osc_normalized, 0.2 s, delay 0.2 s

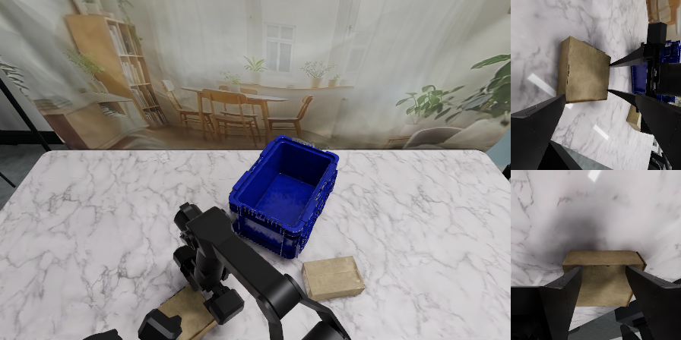R 315 111 45, -19 20 -96, -75 -66 1, 52. L 220 159 96, 70 -25 -67, 53 -45 72, 83. Camera 87 -10 707, 69 1 -73, 2 -100 0

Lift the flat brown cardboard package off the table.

[-0.004, 0.000, -0.009, 0.000, 0.000, 0.000, -0.21, 0.000, 0.000, 0.000, 0.000, 0.000, 0.000, -0.93]
